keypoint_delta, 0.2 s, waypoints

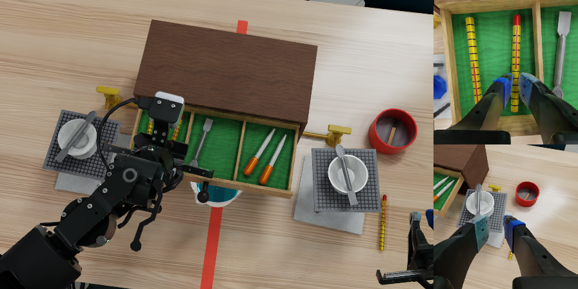R 261 648 119, -9 51 86, 99 0 11, 13. L -75 790 254, 13 86 49, 96 1 -26, 7. Camera 899, 0 95 31, 100 0 0

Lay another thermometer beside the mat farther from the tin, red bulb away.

R500500501504501499495501498 L500480500494502500507502497
